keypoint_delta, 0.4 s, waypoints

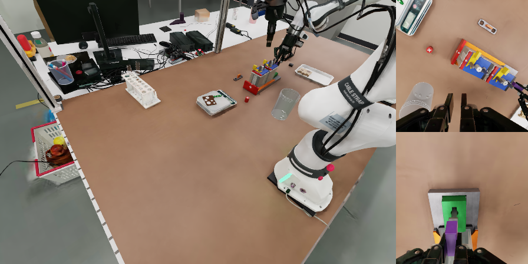R 565 568 1135, -25 93 -28, 68 -3 -73, 15. L 377 359 923, 22 97 11, 24 -16 96, 16. Camera 672, 6 75 66, 100 -8 0

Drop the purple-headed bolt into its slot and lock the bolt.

R500516502508498491488500513 L500500500501499505499501496
